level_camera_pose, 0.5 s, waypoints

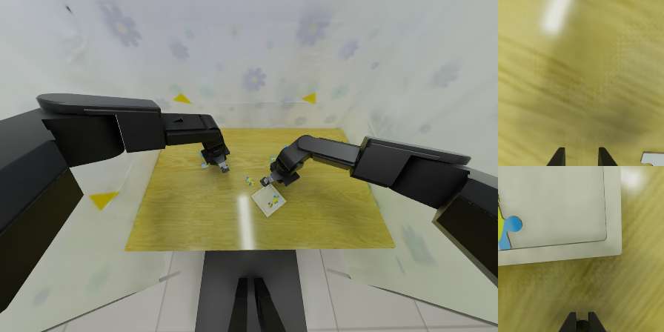R 136 546 240, -2 100 0, -52 -1 85, 6. L -133 552 329, -3 100 2, -86 -2 -50, 17. Base. Camera 596, 1 87 49, 100 -1 0
R534637310498600500448499585006 L467638332497600502414498450017 B500500500

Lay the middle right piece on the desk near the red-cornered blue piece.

R555638335498600500474499597004 L498636316499600500417500444018
